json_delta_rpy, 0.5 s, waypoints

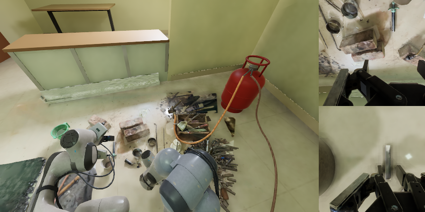R 189 -92 18, -22 -27 -94, -77 64 -1, 32. L 356 258 393, 49 -1 -87, -1 100 -1, 88. Camera -85 -66 1115, 70 -4 -71, -7 -100 -1

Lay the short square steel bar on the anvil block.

{"right": {"position": {"x": -3.4, "y": -2.6, "z": -3.4}, "rotation": {"roll": -0.1, "pitch": 0.2, "yaw": -0.1}}}
